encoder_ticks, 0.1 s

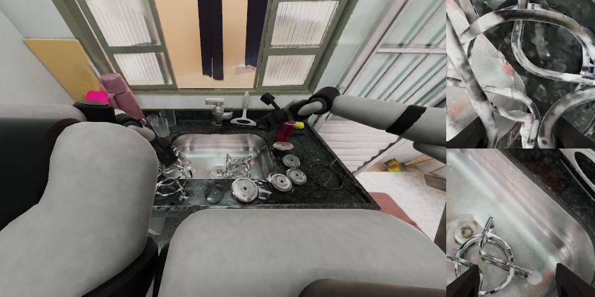R joints -53 62 -50 -114 63 39 -14, 547 -119 147, 46 54 -71, 76 -66 -1, 53. L joints -33 106 -37 -137 -5 -17 -67, 349 280 101, -7 -7 -99, -77 63 1, 44. Torso joints 699. Base. Camera 64 58 488, 69 -1 -72, 0 -100 1
1445,2749,1475,755,2761,2489,1891,53,1674,3259,1629,489,1989,1857,1290,44,699,0,0,2048

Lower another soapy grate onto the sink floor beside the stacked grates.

1445,2749,1475,755,2761,2489,1891,53,1625,3247,1580,500,1984,1854,1280,0,699,0,0,2048
